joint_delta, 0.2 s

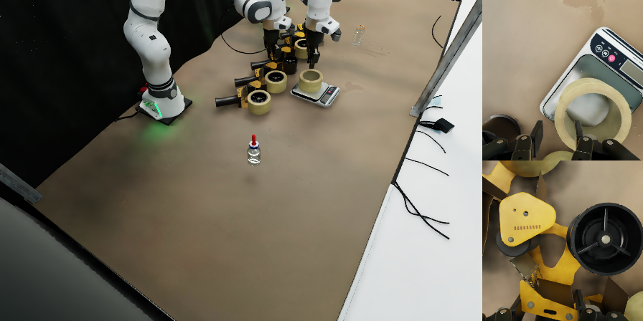R joints 69 23 -6 -124 4 151 4, 265 -10 59, 4 5 -100, 83 -56 1, 59. L joints -48 50 -4 -67 4 116 -88, 486 -55 123, -1 0 -100, 58 -82 0, 41. Camera 851 -1134 867, -37 48 -80, 84 54 -6

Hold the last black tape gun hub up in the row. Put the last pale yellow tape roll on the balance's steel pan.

R499504502503504503498460 L498501502497503505496499
